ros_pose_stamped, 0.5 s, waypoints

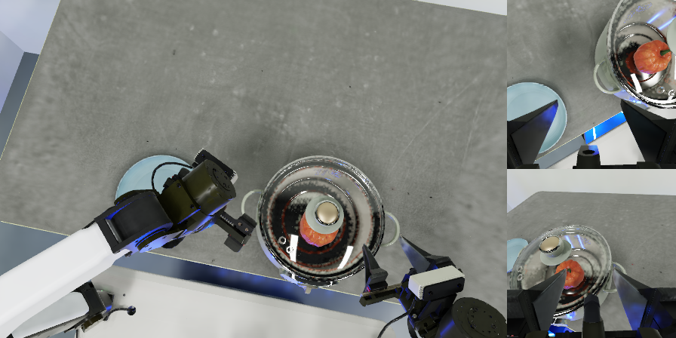R 221 -220 200, 73 41 -56, 38 -91 -17, 65. L 238 66 173, 25 -24 -94, -45 -89 11, 88. Camera 168 -6 813, 23 5 -97, 19 -98 0
right_pose: {position: {x: 0.2205, y: -0.2196, z: 0.1998}, orientation: {x: -0.872, y: -0.136, z: -0.442, w: 0.164}}
right_gripper: {position: 0.0654}
left_pose: {position: {x: 0.2379, y: 0.0660, z: 0.1727}, orientation: {x: 0.960, y: -0.217, z: 0.151, w: 0.093}}
left_gripper: {position: 0.0875}

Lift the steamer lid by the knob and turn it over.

right_pose: {position: {x: 0.2157, y: -0.1505, z: 0.2109}, orientation: {x: -0.760, y: -0.234, z: -0.579, w: 0.180}}
right_gripper: {position: 0.0658}
left_pose: {position: {x: 0.2376, y: 0.0834, z: 0.1813}, orientation: {x: 0.869, y: -0.481, z: 0.107, w: 0.055}}
